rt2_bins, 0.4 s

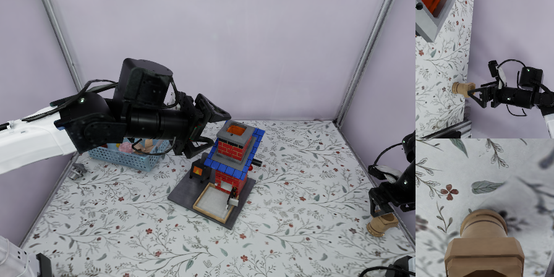R 207 -471 101, 3 -1 -100, 18 -98 1, 89. L 224 6 364, 43 -80 -43, 7 -44 90, 74. Camera -184 17 678, 77 1 -64, 1 -100 -1

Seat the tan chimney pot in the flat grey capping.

0 125 129 115 129 130 129 12 128 128 128 128 128 128 54
